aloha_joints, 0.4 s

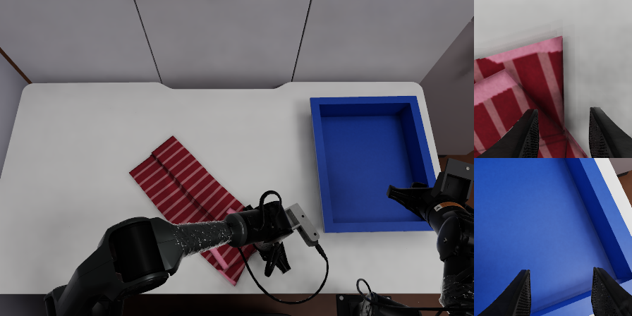R joints -21 49 -37 1 42 -5, 231 -386 241, 57 -19 -80, -31 -95 0, 34. L joints -67 125 -87 3 57 -10, 157 -79 55, -1 1 -100, -86 -52 0, 31. Camera 11 -16 951, 38 0 -93, 0 -100 0
[-1.177, 2.190, -1.510, 0.045, 0.986, -0.170, 0.31, -0.370, 0.862, -0.649, 0.023, 0.741, -0.084, 0.34]

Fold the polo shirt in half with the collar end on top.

[-1.160, 2.259, -1.495, 0.045, 0.920, -0.175, 0.30, -0.370, 0.862, -0.649, 0.023, 0.741, -0.084, 0.35]
